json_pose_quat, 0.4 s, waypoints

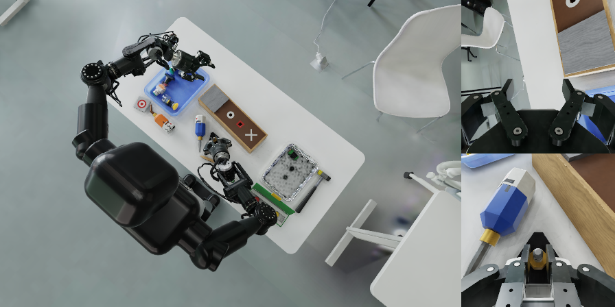R 324 47 38, 35 61 -71, 86 -50 0, 20. L 510 234 189, 46 -54 -71, -73 22 -64, 73. Camera 143 -203 1316, 14 11 -98, 65 -76 0
{"right": {"position": [0.324, 0.047, 0.038], "rotation": [0.191, -0.802, -0.460, -0.330], "gripper": 0.020}, "left": {"position": [0.510, 0.234, 0.189], "rotation": [0.052, -0.494, 0.780, -0.380], "gripper": 0.073}}

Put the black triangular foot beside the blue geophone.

{"right": {"position": [0.322, 0.049, 0.038], "rotation": [0.193, -0.801, -0.461, -0.330], "gripper": 0.000}, "left": {"position": [0.395, 0.181, 0.142], "rotation": [-0.062, -0.408, 0.881, -0.232], "gripper": 0.072}}
